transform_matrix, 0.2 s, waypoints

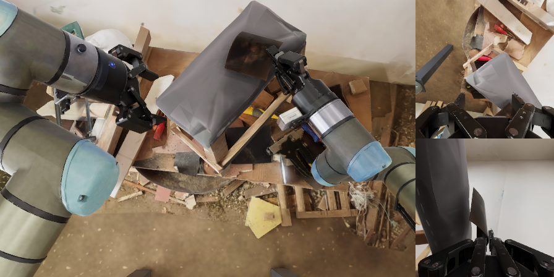R 685 -120 362, 85 51 -11, 8 9 99, 6. L 552 122 411, 9 -52 -85, 98 18 -1, 87. Camera 328 31 939, 27 -1 -96, 0 -100 1
right matrix: -0.517 0.081 0.852 0.685 0.855 0.086 0.511 -0.120 -0.032 0.993 -0.114 0.362; gripper: 0.006
left matrix: -0.159 0.983 0.090 0.552 0.835 0.182 -0.520 0.122 -0.527 -0.008 -0.850 0.411; gripper: 0.087

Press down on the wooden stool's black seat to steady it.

right matrix: -0.517 0.080 0.852 0.697 0.855 0.085 0.511 -0.112 -0.031 0.993 -0.112 0.346; gripper: 0.000
left matrix: -0.165 0.981 0.097 0.550 0.833 0.192 -0.519 0.127 -0.528 -0.005 -0.849 0.412; gripper: 0.088
